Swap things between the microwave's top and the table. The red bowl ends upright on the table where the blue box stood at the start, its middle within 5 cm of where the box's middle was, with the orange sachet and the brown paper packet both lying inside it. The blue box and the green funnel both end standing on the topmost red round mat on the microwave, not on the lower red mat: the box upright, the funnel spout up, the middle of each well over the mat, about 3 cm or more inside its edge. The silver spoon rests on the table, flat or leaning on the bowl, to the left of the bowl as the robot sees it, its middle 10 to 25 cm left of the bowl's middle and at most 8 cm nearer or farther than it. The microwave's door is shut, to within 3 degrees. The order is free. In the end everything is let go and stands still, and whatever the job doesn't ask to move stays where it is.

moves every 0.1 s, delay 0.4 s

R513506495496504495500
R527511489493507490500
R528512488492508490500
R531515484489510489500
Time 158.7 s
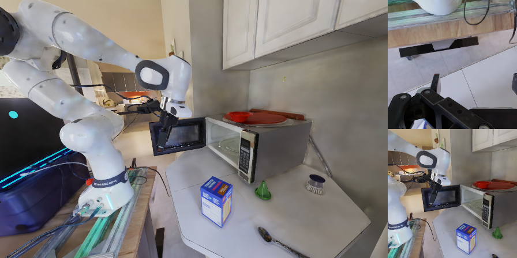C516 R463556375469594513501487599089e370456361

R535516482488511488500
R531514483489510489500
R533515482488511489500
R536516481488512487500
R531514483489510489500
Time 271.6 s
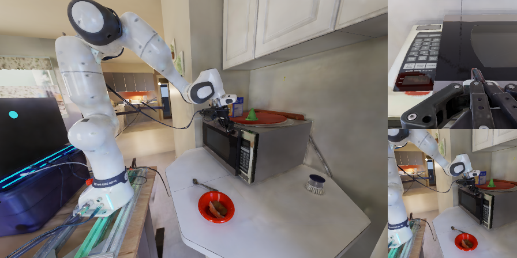C516 R548556415534593513463500593000e424449372

R512499503
R511498502
R511498502
R511498502
R511498502
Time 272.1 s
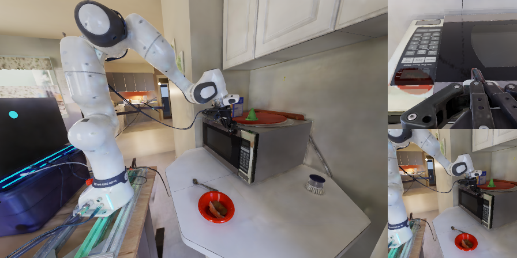C516 R551557416534593513463500593000e427450373

R511498502
R511498502
R511498502
R511498502
R511498502
R511498502
R511498502
R499496498
R487493494
R476487490502499499530
R467482487502499499530
R462482486502499499528
R453476483501499500540
R445470481501499501540
R453476484501499501540
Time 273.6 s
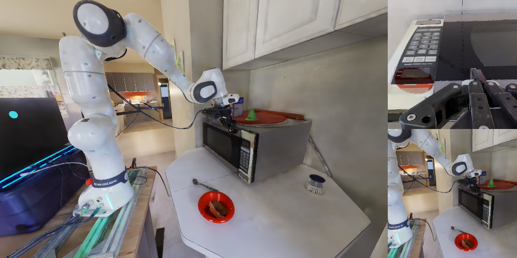C516 R551555416534593513463500593007e425449373

R463485487501499501540
R473495491501499501540
R480503493500499502532
R484506495500499502523
R486506495500499502514
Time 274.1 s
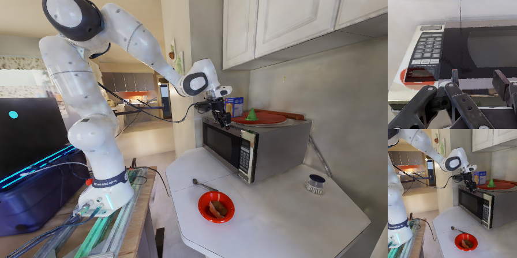C516 R541545413536592514463500593053e412447368

R487505495
R487504496
R488504496
R488504496
R488504496
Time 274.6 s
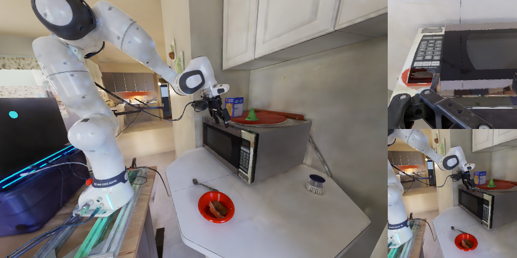C516 R538544412536592514463500593089e408447367

R488504496
R488504496
R488503496
R491500497
R494499498
R496498499
R497499499
R497499499
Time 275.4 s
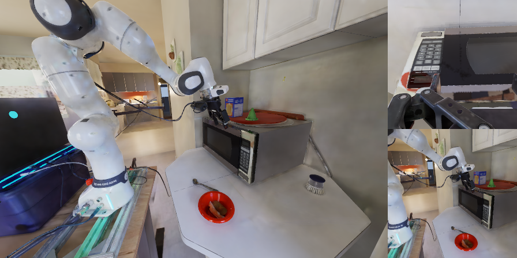C516 R536546411535593514463500593089e408447367

R498499500
R498499500
R498499500
R498499500
R498499500
R498499500
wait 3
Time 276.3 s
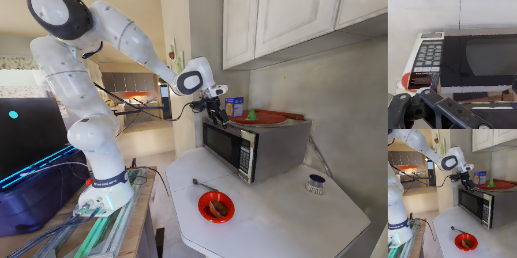C516 R535545411535593514462500593089e406447366

hold
hold
hold
hold
hold
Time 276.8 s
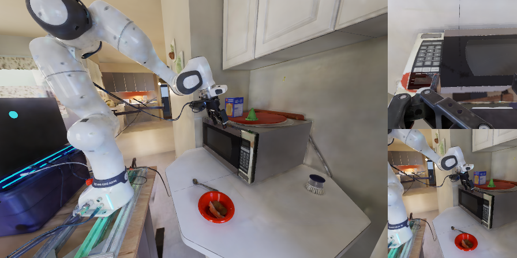C516 R535545411535593515462500593089e406447366

hold
hold
hold
hold
hold
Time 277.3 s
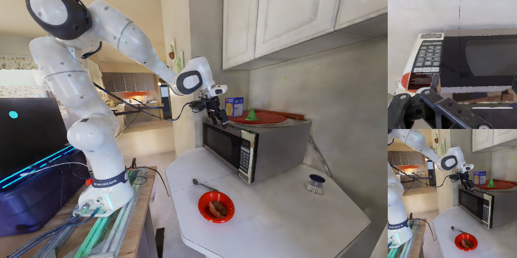C516 R535545411535593515462500593089e406447366

hold
hold
hold
hold
hold
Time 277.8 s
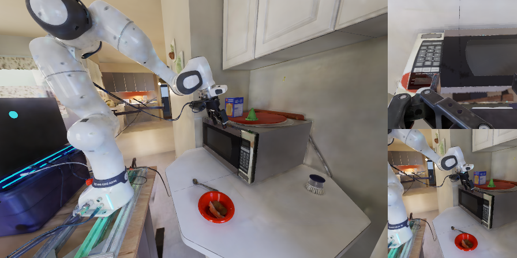C516 R535545411535593515462500593089e406447366

done
